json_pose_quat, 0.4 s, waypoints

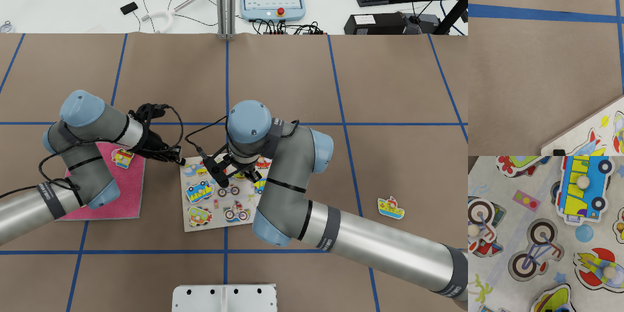R 430 -53 23, 0 -1 -100, 80 60 0, 12. L 461 132 19, -9 -52 -85, -14 -84 53, 0. Camera 228 -19 692, 35 -1 -94, -1 -100 1
{"right": {"position": [0.430, -0.053, 0.023], "rotation": [0.003, 0.449, 0.894, -0.002], "gripper": 0.012}, "left": {"position": [0.461, 0.132, 0.019], "rotation": [0.273, 0.958, -0.080, -0.023], "gripper": 0.000}}

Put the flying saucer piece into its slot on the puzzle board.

{"right": {"position": [0.430, -0.053, 0.020], "gripper": 0.029}}
